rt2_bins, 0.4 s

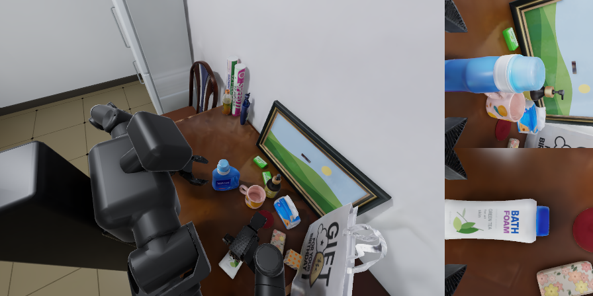R 197 -274 106, 1 -1 -100, 39 -92 1, 108. L 245 98 161, 81 -38 -45, -43 -90 -1, 108. Camera 89 -313 949, 29 53 -80, 88 -47 0

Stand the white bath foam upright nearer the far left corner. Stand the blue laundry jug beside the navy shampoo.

0 129 129 120 128 128 128 0 134 125 124 128 128 128 0
